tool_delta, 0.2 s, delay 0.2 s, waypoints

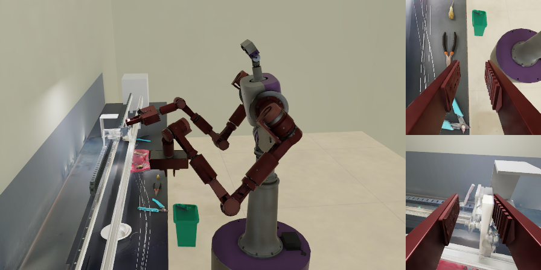R -393 601 1846, -93 26 -27, -28 -2 96, 34. L -146 724 1483, -4 82 57, 100 1 5, 27. Base. Camera 848, 0 34 94, 100 0 0

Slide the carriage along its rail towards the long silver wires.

R504447510503500501498 L500500500500500499499 B500500500
